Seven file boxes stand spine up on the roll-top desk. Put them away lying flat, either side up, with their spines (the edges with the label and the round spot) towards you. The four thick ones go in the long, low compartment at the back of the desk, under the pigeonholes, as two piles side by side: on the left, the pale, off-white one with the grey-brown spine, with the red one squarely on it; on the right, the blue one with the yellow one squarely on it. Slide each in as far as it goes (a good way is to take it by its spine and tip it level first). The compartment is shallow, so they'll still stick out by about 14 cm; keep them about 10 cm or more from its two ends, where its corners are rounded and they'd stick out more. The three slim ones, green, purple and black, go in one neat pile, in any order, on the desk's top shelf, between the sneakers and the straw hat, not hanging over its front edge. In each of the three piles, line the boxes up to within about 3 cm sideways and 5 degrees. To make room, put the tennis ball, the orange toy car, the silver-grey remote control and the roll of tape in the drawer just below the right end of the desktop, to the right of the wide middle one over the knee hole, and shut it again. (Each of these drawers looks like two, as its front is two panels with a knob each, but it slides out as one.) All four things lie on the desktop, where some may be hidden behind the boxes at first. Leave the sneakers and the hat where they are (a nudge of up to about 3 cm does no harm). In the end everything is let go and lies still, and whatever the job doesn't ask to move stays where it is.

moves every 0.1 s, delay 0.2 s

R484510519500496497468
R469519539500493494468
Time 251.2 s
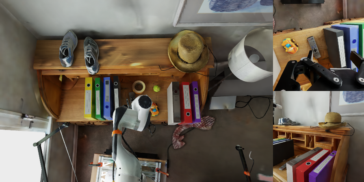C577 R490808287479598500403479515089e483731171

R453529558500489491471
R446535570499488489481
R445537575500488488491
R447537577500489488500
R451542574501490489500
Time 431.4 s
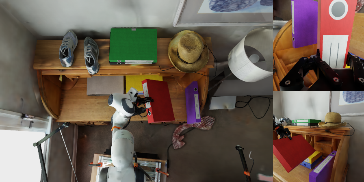C577 R516837307578560518442580484056e480732197

R418486470519465471490
R418485475519463474490
R418483480520461477490
R417483486520459480490
R415483492520457483490
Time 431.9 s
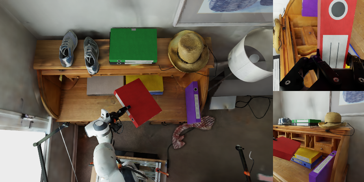C577 R478843297572534561476594477056e473732190

R411488498519456486490
R407493502518456489490
R407507509516457493490
R408520515513458497490
R432541526508468503490
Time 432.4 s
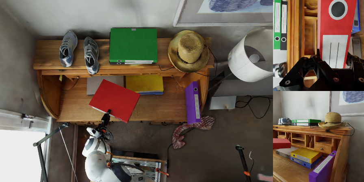C577 R442847294529516594503599483056e468734196

R453558536503477508490
R480557542502488508490
R497551544503495507490e491544578
R502529535505498505490e492532550
R498507525507499504490
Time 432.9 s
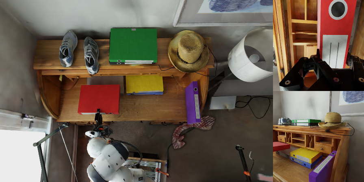C577 R427872302499520598504598480056e464743221

R492488516509498503490
R489476512510497503490
R490473510510496503490
R493473510510497503490
R496477508508497502490
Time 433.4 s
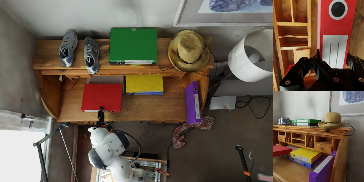C577 R427877305500520598503598480056e463750230

R498483505506498502490
R500488502503499501490
R501494500
R502498498
R503501497
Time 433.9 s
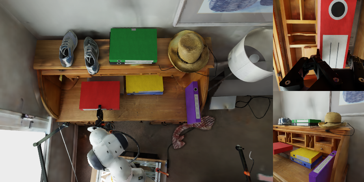C577 R425871308497512599501599488056e462749229

R503502497
R502502497
hold
hold
hold
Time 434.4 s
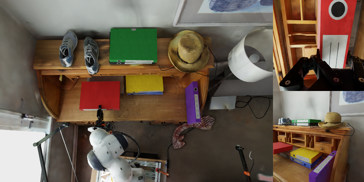C577 R426871307497513599501599487056e462749230

hold
R505516504503499500490
R511533507506498500490
R515541513505498500490
R516548518
R509541536e489537533
R503528553e490530524
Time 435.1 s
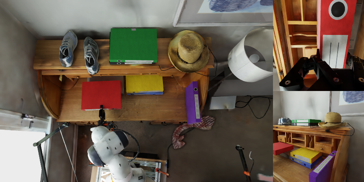C577 R430877308494508600501600492056e462754235

R497518567
R493516574
R494517564
R496521551e487524514
R497523531e483521510
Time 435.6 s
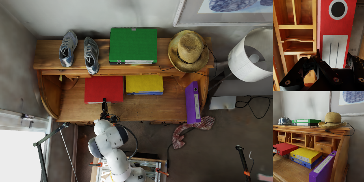C577 R431880329494506600500600494056e460761241

R496523517
R494521508498500499530
R497518505498501499530
R500517505498502500530
R502517505498502500522
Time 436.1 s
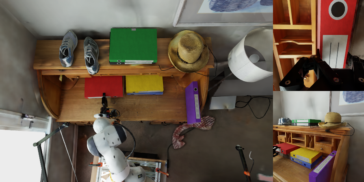C577 R430882335493505600501600495064e458764243

R502517503497502500512
R502515501497502500500
R501509500
R501504500
hold
